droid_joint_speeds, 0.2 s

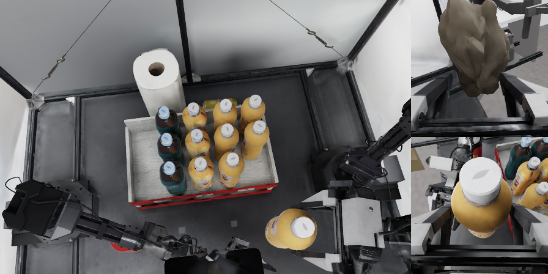R joints 53 -12 -22 -44 95 48, -162 -155 496, 16 74 -65, 98 -20 1, 67. L joints -24 20 5 3 -21 5, -263 -122 275, -41 -91 -7, -90 42 -12, 58. Camera -180 -4 1062, 34 -2 -94, -12 -99 -2

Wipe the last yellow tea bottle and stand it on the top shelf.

[-0.06, -0.08, 0.08, -0.05, 0.05, 0.05, 0.63, 0.01, -0.19, 0.21, 0.03, -0.03, -0.02, 0.76]
